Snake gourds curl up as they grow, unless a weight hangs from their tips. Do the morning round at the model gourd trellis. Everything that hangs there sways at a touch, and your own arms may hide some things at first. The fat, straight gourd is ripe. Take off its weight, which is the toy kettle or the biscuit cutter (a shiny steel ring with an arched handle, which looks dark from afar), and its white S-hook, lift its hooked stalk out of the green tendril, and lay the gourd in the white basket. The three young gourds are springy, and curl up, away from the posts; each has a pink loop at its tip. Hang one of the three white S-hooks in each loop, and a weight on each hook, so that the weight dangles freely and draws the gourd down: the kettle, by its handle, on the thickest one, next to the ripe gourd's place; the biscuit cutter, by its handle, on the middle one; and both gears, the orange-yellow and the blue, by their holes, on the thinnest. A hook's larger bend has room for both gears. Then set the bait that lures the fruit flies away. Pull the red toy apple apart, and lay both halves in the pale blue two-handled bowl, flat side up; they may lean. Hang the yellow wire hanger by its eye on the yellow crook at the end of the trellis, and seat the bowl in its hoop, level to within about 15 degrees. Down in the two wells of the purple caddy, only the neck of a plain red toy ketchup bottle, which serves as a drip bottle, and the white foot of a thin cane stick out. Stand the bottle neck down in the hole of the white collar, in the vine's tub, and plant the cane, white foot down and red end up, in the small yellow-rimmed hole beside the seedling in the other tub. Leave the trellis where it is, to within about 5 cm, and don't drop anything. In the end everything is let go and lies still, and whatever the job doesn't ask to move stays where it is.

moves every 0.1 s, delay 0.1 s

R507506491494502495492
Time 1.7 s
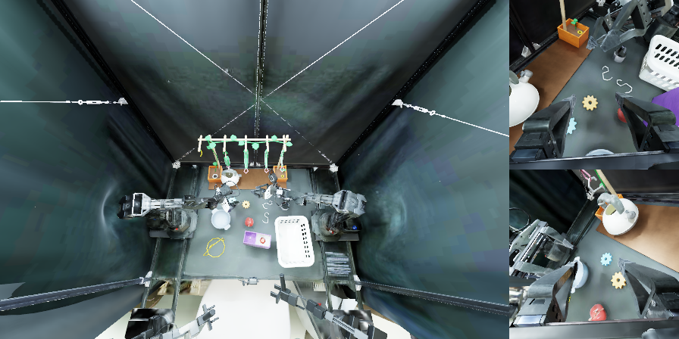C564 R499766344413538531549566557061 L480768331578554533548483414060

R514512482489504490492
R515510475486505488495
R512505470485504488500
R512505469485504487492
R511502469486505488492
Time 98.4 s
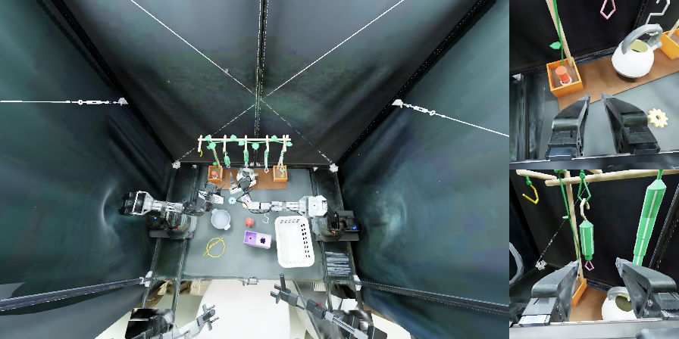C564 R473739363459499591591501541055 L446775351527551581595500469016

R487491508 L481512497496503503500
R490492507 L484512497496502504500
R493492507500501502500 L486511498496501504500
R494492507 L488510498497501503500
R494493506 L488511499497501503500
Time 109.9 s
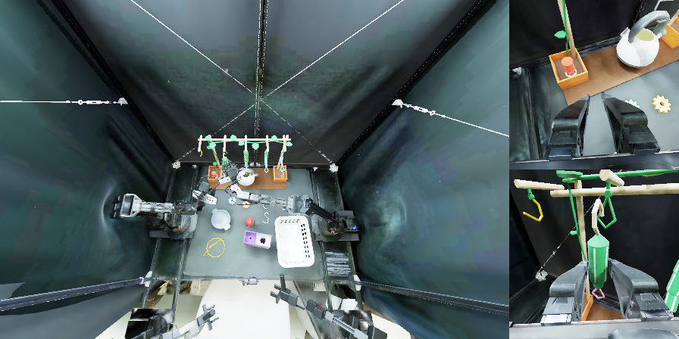C564 R459732374459499591591500541027 L439777349532556576593498463016

R503496480 L498504500
R503495483 L498504500
R504496487 L498503501
R504495490 L498504500
R504496491 L499503500
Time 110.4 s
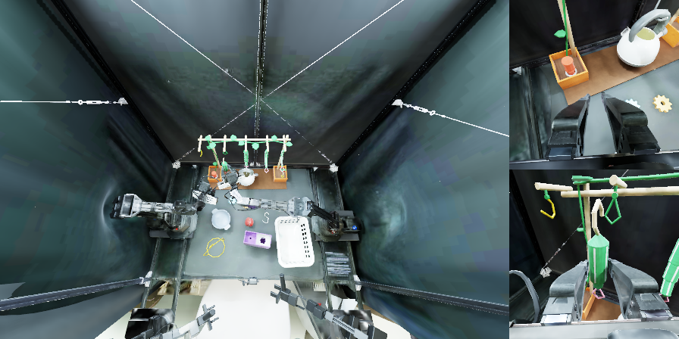C564 R459732366459499591591500541027 L439777349531557576593498463016

R504496491 L498503500
R504496492 L498504500
R503496494 L499503500
R503496499 L499503500
R504495501 L499503500
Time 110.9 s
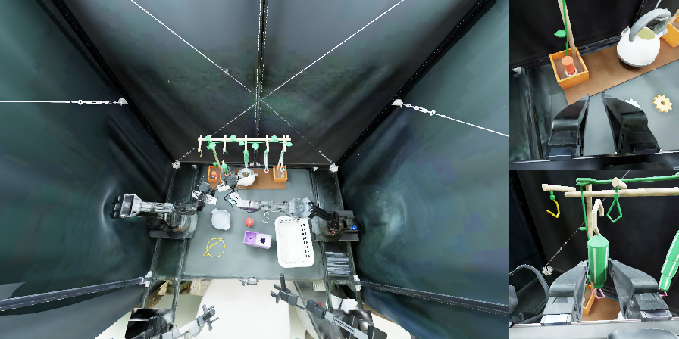C564 R459732363459499591591500541027 L439777349531557576593498463016

R504495503 L499503500
R504495503 L499503500
R504495503 L499503500
R504495503 L499503500
R504496503 L499503500
R503497502 L499503500
R502499501 L499503500
L499503500
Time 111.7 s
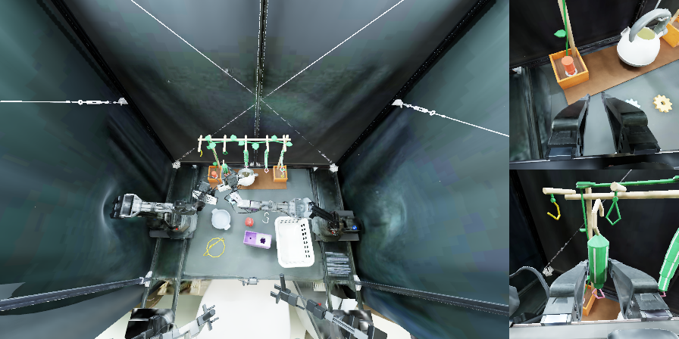C564 R459731363459499591591500541027 L439777349531557576593498463016

R502499501 L498503500
R502499502 L499502500
R502499502
R502498501
R502499502
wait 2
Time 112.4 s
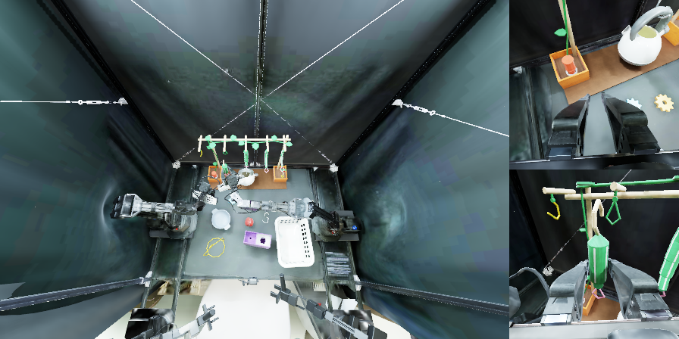C564 R460731363459499591591500541027 L439778349531557576593499463016

hold
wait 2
R512504492495502499490
R522508481490502498490
R528508472487502498490
R516507475491500498490
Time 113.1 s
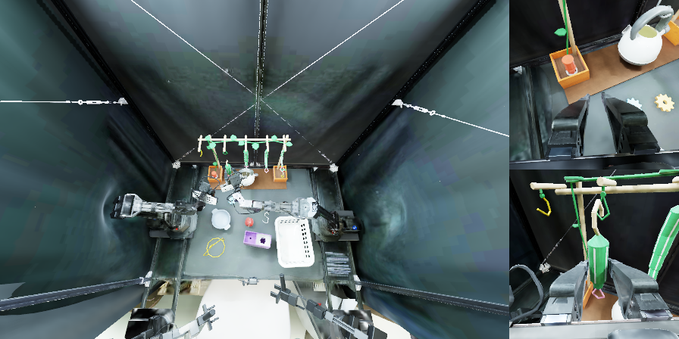C564 R466732361462506592592502538027 L439778349531557576593499463016

R516511474491500498490
R521517474489501497490
R526518471487502496490
R516514476490501497490
R517515476490501497490 L515503498497503502500
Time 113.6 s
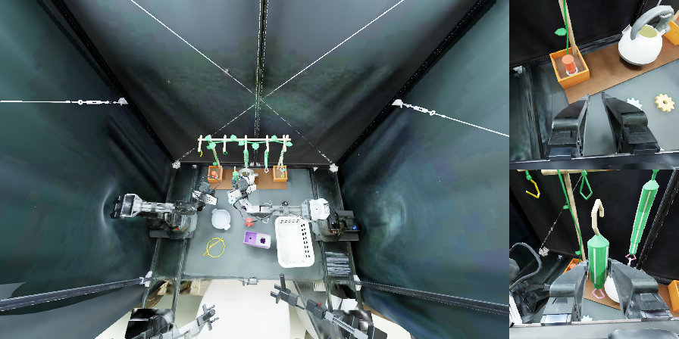C564 R476736350465523591594506535027 L439778349530557576593499463016

R521518475489501496490 L529507496493505505500
R525520470487501496490 L540507495491507506500
R516515476491500497490 L530503497494505503500
R517517476491500496490 L530503496493505503500
R521520474489501496490 L536504494492506504500
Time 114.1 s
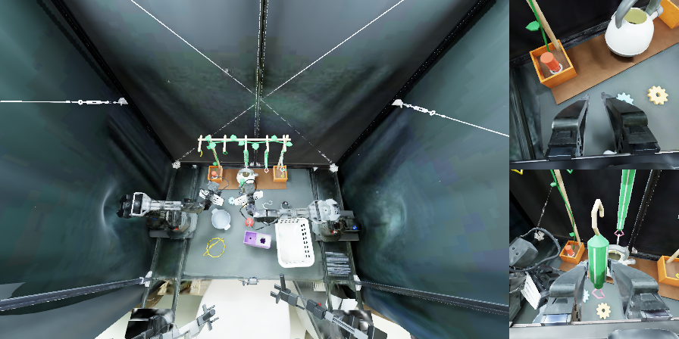C564 R486741341468538587595508531027 L450783347530568567590504456016

R525521469487501495490 L542505494491507505500
R517516476491500496490 L530502496493505503500
R517517476491500496490 L531502496493505502500
R521520474489501496490 L536503495492506503500
R525522469487501495490 L542505493490507505500
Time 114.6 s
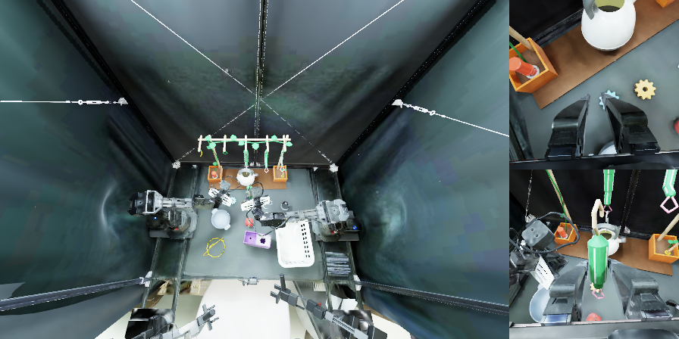C564 R495745333472551581596509527027 L462787345529577557585507448016

R517518476491500496490 L531501495493504502500
R517518476491500496490 L531501495493504502500
R521521473489501495490 L536502494492506503500
R526522469487501494490 L542503494491507504500
R518518476491500495490 L531499496493504502500
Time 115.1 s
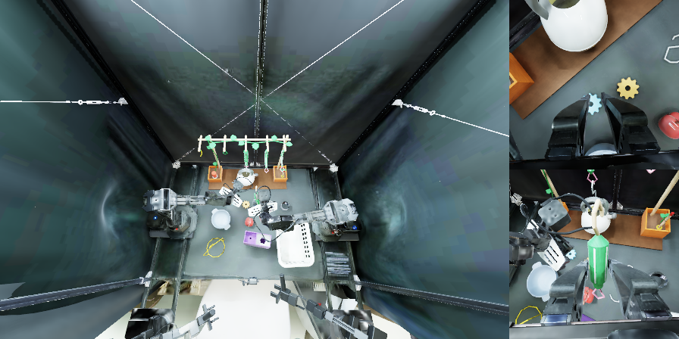C564 R507751322476567570597510523027 L477792342525587543578509437016

R518519476491500495490 L531499495493504502500
R522522474489501495490 L537499494492506503500
R526523469487501494490 L543500494491507504500
R518519476491500495490 L531497495493504501500
R518520476491500495490 L531496496493504501500
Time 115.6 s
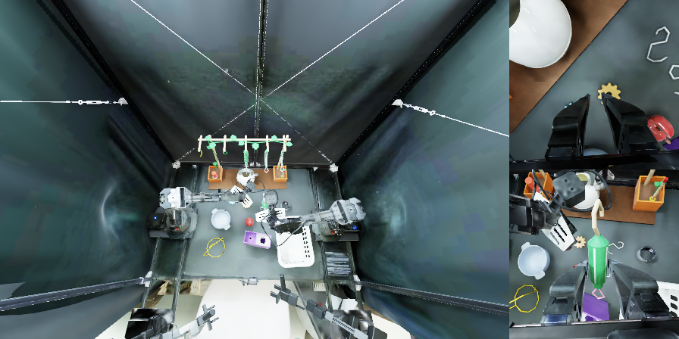C564 R517755312480578559598510519027 L490796340519593530571508430016

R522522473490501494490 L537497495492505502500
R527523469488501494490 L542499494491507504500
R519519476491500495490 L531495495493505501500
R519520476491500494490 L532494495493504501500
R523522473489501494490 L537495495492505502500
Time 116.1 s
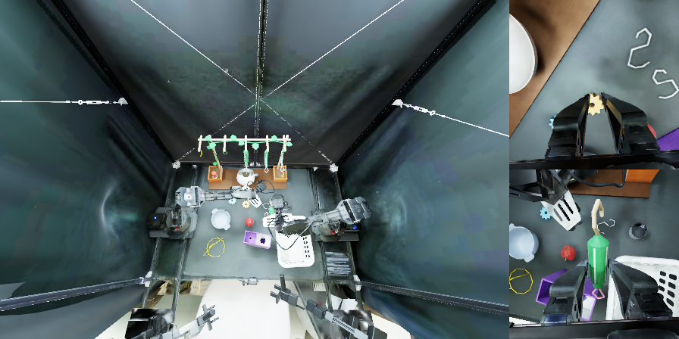C564 R525759304484586548598510515027 L501800338513597519565506424016

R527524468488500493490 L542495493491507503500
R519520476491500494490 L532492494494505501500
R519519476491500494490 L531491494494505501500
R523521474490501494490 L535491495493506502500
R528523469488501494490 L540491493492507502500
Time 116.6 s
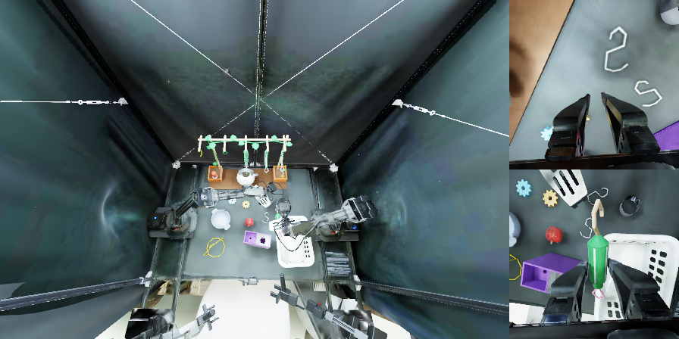C564 R535764294489593535599508510027 L514804336505600507558503418016

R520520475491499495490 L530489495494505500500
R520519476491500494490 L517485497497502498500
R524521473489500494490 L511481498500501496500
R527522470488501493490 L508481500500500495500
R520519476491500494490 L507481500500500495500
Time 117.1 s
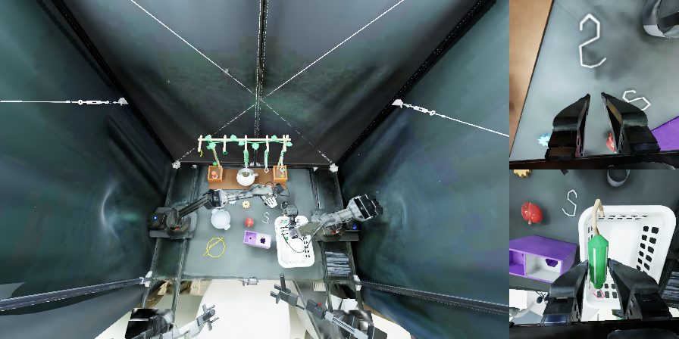C564 R547770283493598517600506506027 L521806334499600500554500416016

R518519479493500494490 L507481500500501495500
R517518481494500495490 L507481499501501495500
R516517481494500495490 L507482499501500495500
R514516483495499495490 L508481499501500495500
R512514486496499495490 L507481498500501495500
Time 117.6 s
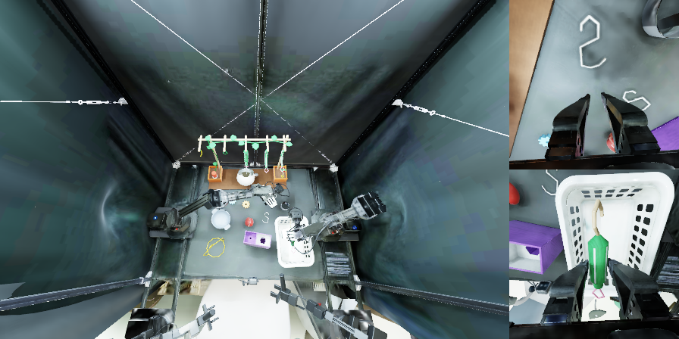C564 R554773276495600507600504504027 L521806334499600500553500416016

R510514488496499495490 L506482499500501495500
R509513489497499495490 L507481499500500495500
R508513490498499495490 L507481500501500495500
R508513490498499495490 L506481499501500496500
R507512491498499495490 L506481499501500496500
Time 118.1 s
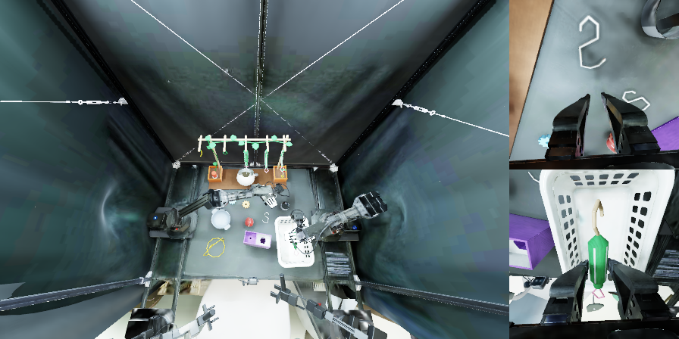C564 R557775273497600501600503504027 L521806334500600500553500415016

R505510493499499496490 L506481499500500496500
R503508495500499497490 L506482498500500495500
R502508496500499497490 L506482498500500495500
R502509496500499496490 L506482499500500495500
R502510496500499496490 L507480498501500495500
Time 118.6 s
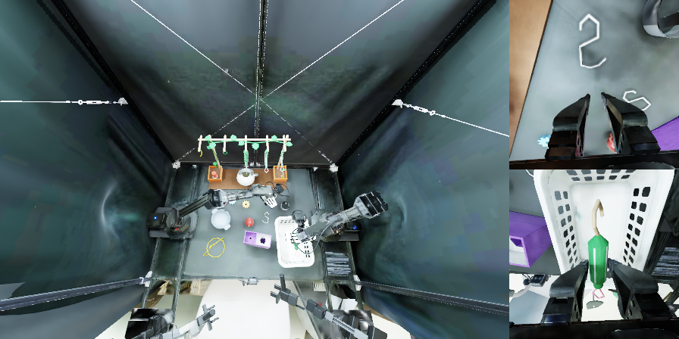C564 R558774273496600500600504503027 L521807334499600500553500415016

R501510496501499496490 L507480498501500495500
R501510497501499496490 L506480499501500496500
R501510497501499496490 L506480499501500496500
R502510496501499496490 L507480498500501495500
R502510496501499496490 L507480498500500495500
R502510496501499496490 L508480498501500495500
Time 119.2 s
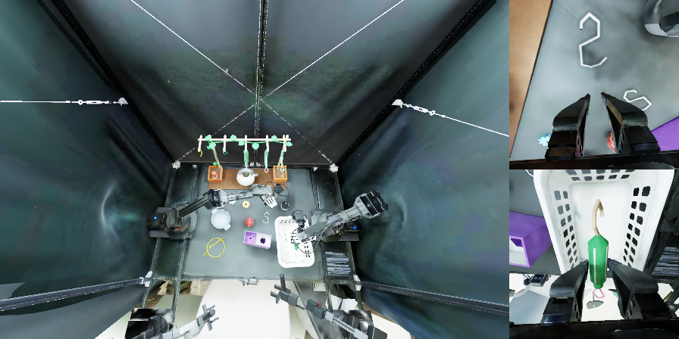C564 R558774273496600500600504503027 L520807334499600499553500415016

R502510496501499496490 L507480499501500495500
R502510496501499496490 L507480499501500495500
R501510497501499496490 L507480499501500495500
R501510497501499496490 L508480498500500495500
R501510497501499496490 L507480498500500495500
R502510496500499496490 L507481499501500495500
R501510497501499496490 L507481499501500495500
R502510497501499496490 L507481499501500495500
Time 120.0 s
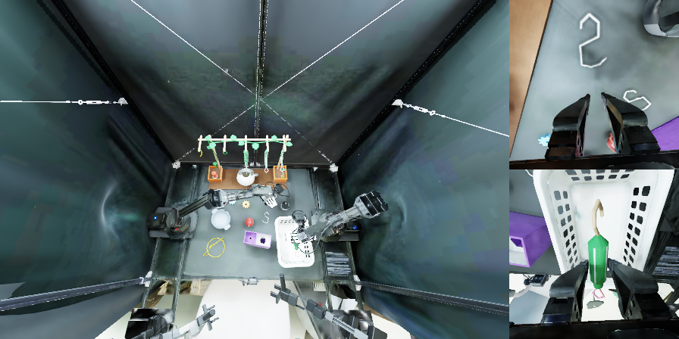C564 R558774272496600500600504503027 L521807334499600500553500415016

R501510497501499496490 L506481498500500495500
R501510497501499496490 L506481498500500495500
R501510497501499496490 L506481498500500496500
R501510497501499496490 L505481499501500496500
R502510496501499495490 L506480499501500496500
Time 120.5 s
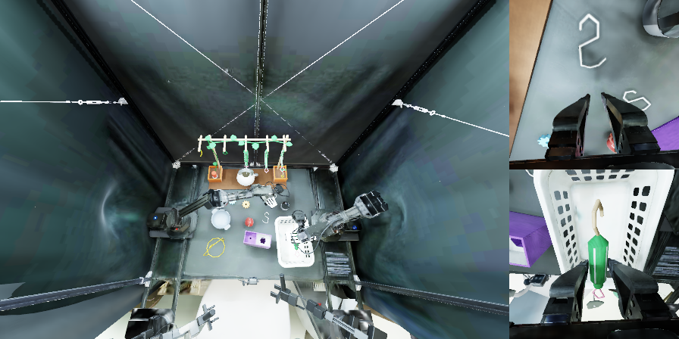C564 R558774273496600500600504503027 L521807334499600499553500415016

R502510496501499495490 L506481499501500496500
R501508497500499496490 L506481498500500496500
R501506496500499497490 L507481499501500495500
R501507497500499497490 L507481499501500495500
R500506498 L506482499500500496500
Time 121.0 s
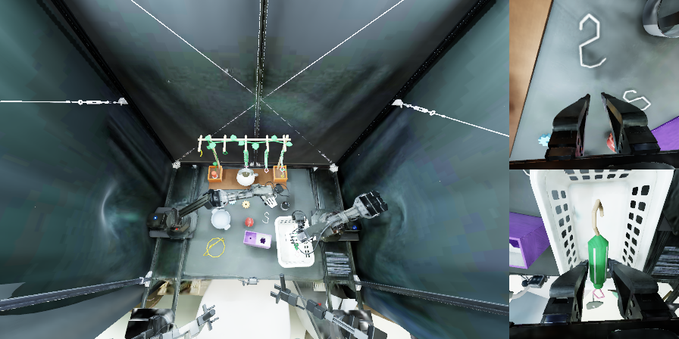C564 R558775272497600500600503503027 L521806334499600500553500415016

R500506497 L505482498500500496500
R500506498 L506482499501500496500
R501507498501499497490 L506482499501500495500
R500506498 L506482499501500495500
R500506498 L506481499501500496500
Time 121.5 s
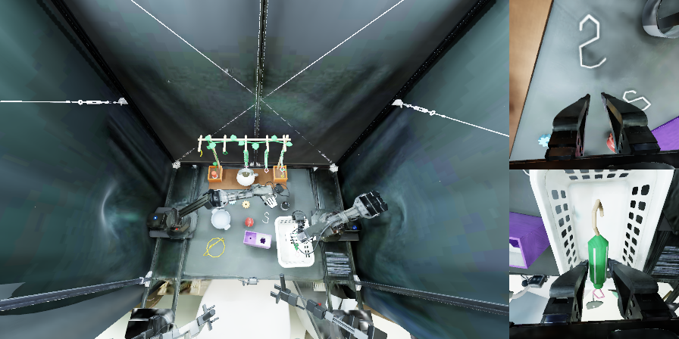C564 R558775272497600500600503502027 L521807334499600500553500415016

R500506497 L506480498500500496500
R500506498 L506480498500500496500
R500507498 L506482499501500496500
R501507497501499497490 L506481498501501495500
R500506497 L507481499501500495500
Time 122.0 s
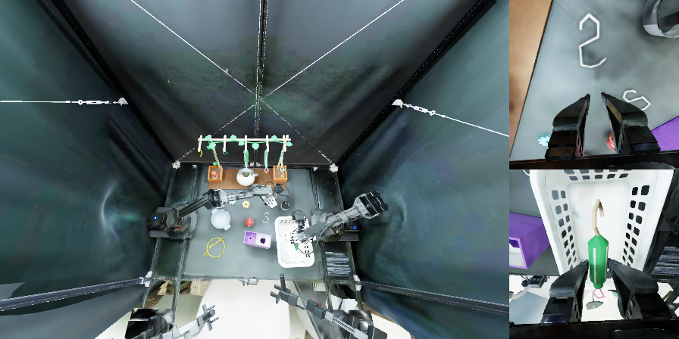C564 R558775272497600500600503503027 L521807334499600500553500415016

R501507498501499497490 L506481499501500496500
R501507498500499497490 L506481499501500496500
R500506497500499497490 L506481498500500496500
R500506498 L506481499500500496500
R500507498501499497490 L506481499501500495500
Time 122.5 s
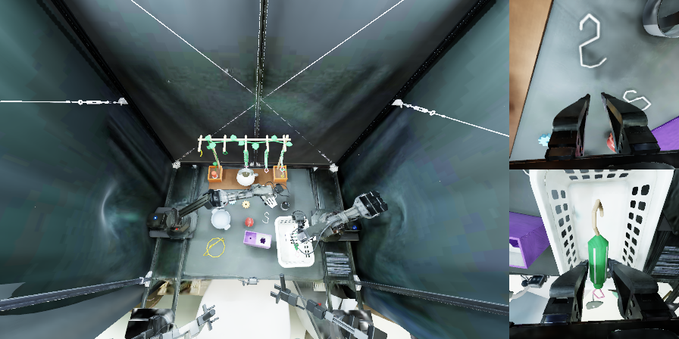C564 R558775272497600500600503503027 L521806334499600500553500415016

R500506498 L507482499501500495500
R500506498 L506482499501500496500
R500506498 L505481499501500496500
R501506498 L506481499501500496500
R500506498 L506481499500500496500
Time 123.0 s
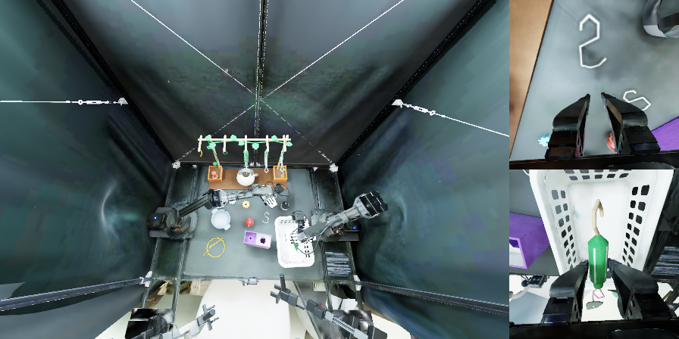C564 R558775272497600500600503503027 L521807334499600500553500415016

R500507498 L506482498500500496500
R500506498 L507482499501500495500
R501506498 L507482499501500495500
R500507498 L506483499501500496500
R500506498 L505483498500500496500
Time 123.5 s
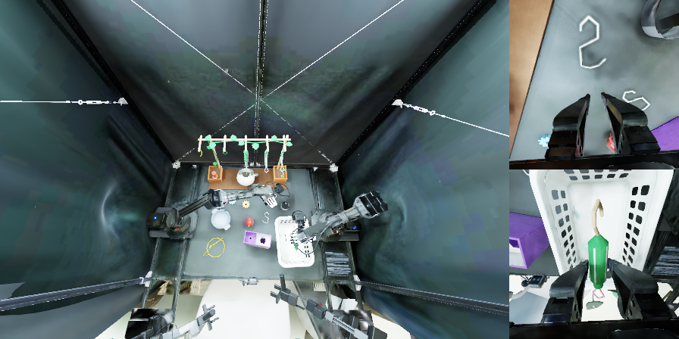C564 R558775272497600500600503503027 L521806334500600500553500415016

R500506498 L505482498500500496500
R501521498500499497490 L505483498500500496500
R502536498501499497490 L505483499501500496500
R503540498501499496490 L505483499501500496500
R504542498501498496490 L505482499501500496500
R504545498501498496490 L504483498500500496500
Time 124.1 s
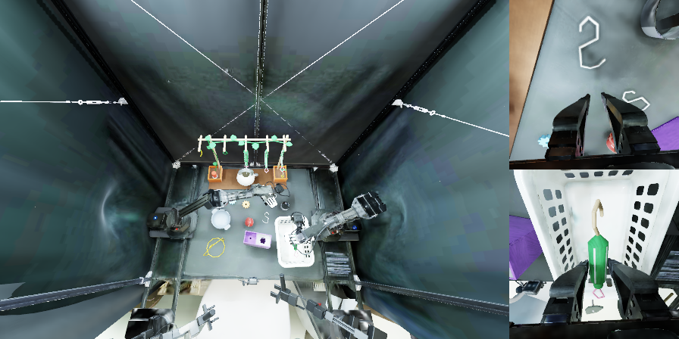C564 R559785272498600500600502503027 L521806334500600500553500415016

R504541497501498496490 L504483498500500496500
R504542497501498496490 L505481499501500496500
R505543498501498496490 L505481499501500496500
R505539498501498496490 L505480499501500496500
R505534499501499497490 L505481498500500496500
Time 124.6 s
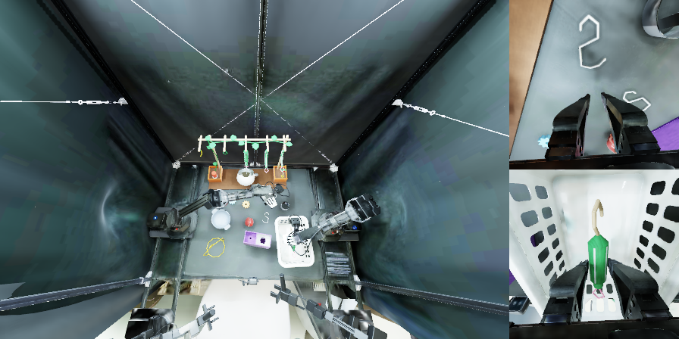C564 R559801272499600500600501503027 L521807334499600500553500415016

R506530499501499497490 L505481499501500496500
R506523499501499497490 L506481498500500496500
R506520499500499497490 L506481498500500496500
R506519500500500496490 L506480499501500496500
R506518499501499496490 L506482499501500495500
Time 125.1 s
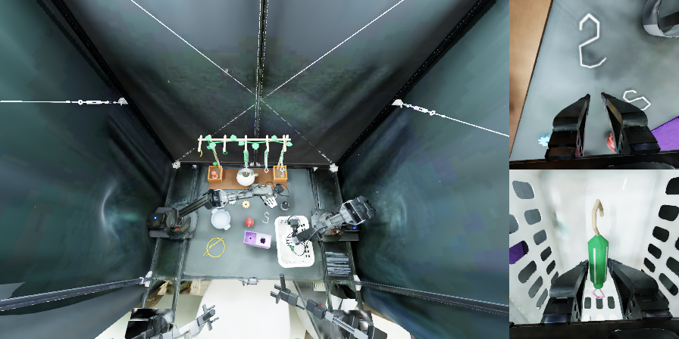C564 R559808272499600500600501504027 L521806334499600500553500415016

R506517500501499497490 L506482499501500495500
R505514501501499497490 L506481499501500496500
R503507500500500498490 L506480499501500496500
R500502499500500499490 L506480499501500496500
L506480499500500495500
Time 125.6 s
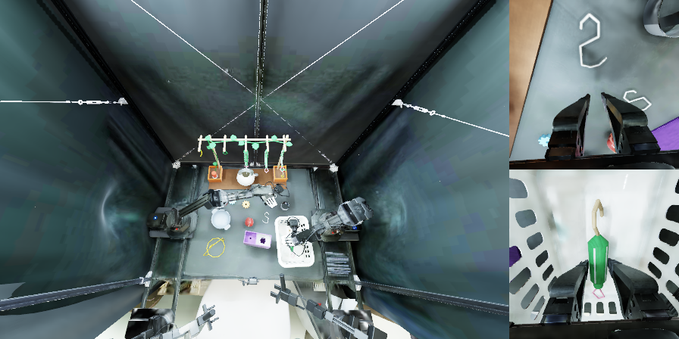C564 R559810272499600500600501504027 L521807334499600500553500415016

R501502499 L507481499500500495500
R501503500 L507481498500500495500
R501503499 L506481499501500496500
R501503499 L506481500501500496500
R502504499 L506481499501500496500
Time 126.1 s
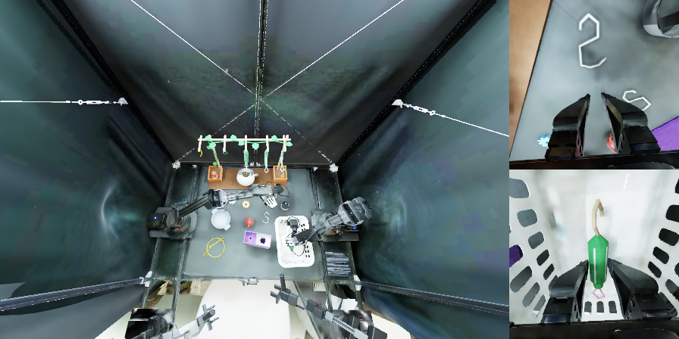C564 R559810272499600500600501504027 L521807334499600499553500415016

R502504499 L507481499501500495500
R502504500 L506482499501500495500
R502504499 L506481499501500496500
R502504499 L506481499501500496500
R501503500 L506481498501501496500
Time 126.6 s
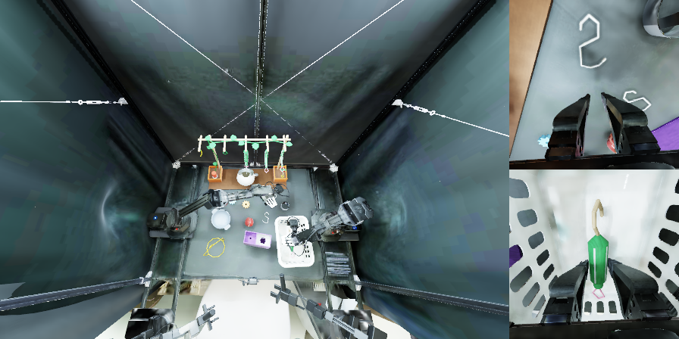C564 R559810272499600500600501504027 L521807334499600500553500415016

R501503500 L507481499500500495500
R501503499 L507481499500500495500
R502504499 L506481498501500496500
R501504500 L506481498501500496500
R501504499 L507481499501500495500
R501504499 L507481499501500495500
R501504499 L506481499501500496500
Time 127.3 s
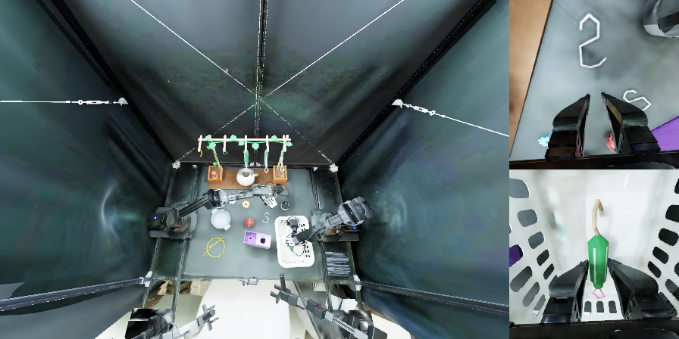C564 R559810272499600500600501504027 L521807334499600500553500415016

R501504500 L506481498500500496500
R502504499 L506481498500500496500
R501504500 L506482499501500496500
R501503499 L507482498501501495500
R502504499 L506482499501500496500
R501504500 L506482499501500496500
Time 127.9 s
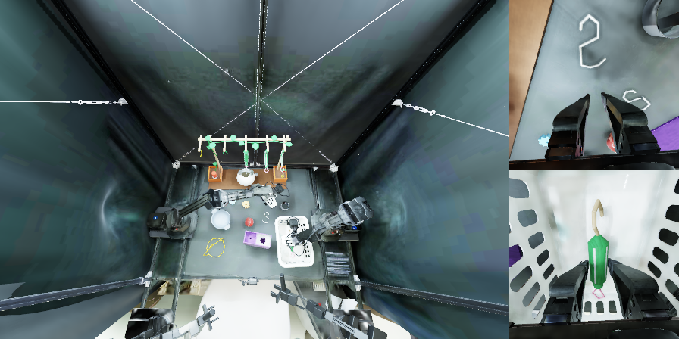C564 R559810272499600500600501504027 L521806334499600500553500415016

R501504500 L506482499501500496500
R502504499 L506482498500500496500
R502504499 L506482498500500496500
R501504500500500499516 L516480510502501491500
R501504500500500499516 L526478522503501486500
R501504500500500499511 L523481521503500488500
R502489500 L519487522502499490500
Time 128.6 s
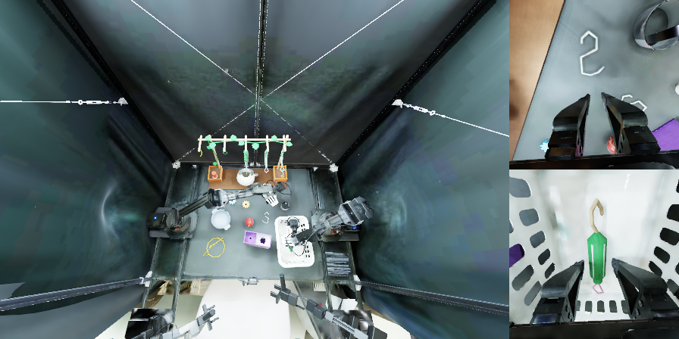C564 R558809272498600500600502504041 L525804338506600501553498415016

R502474500 L519488523503500490500
R500468499 L520488522503500489500
R499466499 L515487515502500492500
R499464498501500498500 L510487506501500494500
R499465499 L507487501501501496500
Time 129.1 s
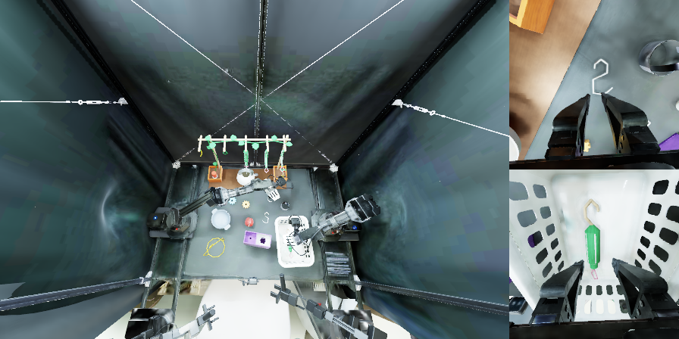C564 R559797272498600500600502504042 L530804346515599504554495416016

R500479499 L506487499500501496500
R499483498 L505487498500501497500
R499483498 L505487499500501497500
R498482498 L505487499501501497500
R498485497 L505487499501501497500
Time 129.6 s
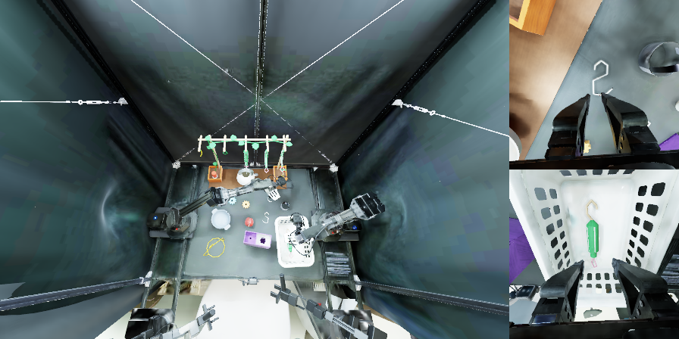C564 R559785272499600501600501504042 L530804346515599504553495416016

R498489497 L505487499501501497500
R498492497 L505487499501501497500
R499493497 L505487499501501497500
R498494497 L505487499501501497500
R498494497 L506487499500501497500
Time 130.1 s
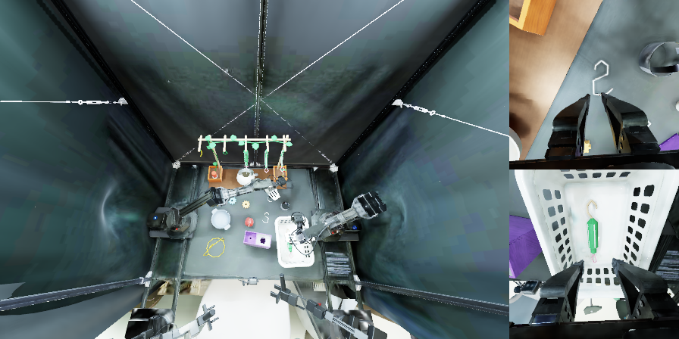C564 R559781272499600501600501504042 L530804346515599504553495416016

R499496497 L505487498500501497500
R500498498 L503491497
R500501497 L503492497
R499501497 L503491498
R499502497 L503491498
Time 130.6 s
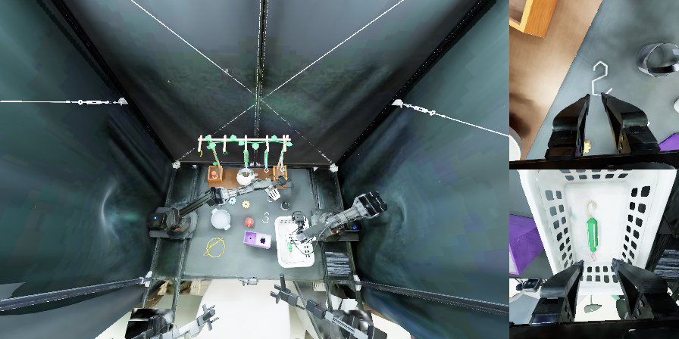C564 R559779272498600501600502504042 L531803346516599504553495415016

R499503497 L503492498
R499503497 L503491498
R499503497 L503491498
R499503497 L503491498
R499503497 L503491498
R499503497 L503491498
R499503497 L502492498
R499503497 L502492498
R499503497 L502493498
R499503498 L502492498
